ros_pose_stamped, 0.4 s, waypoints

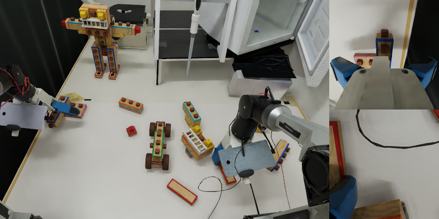R 235 -254 22, 0 1 -100, -22 97 1, 28. L 424 342 42, 30 -5 -95, 14 99 0, 29. Camera -136 -16 705, 66 -5 -75, -3 -100 5
right_pose: {position: {x: 0.2355, y: -0.2542, z: 0.0224}, orientation: {x: 0.112, y: -0.994, z: -0.004, w: 0.002}}
right_gripper: {position: 0.0284}
left_pose: {position: {x: 0.4237, y: 0.3416, z: 0.0422}, orientation: {x: 0.071, y: 0.986, z: -0.012, w: 0.150}}
left_gripper: {position: 0.0293}

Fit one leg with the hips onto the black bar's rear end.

right_pose: {position: {x: 0.2617, y: -0.2704, z: 0.0825}, orientation: {x: 0.169, y: -0.982, z: 0.055, w: -0.062}}
right_gripper: {position: 0.0000}
left_pose: {position: {x: 0.4275, y: 0.3153, z: 0.0774}, orientation: {x: 0.047, y: 0.985, z: -0.045, w: 0.159}}
left_gripper: {position: 0.0000}
